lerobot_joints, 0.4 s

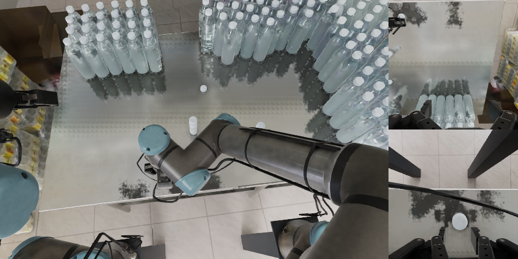R joints 131 -76 120 -133 -90 40, 281 110 41, 0 0 -100, 0 100 0, 43. L joints 73 -126 112 -102 -82 -15, 373 363 413, 47 0 -88, 1 100 0, 87. Camera 55 27 866, 42 -3 -91, -11 -99 -2
{"right_j1.pos": 130.5, "right_j2.pos": -76.5, "right_j3.pos": 119.8, "right_j4.pos": -133.2, "right_j5.pos": -90.0, "right_j6.pos": 40.4, "right_grip.pos": 49, "left_j1.pos": 72.6, "left_j2.pos": -125.7, "left_j3.pos": 111.5, "left_j4.pos": -102.5, "left_j5.pos": -82.4, "left_j6.pos": -14.9, "left_grip.pos": 99}

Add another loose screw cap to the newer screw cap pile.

{"right_j1.pos": 131.8, "right_j2.pos": -76.0, "right_j3.pos": 120.9, "right_j4.pos": -134.6, "right_j5.pos": -89.9, "right_j6.pos": 41.8, "right_grip.pos": 48, "left_j1.pos": 72.6, "left_j2.pos": -125.7, "left_j3.pos": 111.5, "left_j4.pos": -102.5, "left_j5.pos": -82.4, "left_j6.pos": -14.9, "left_grip.pos": 99}
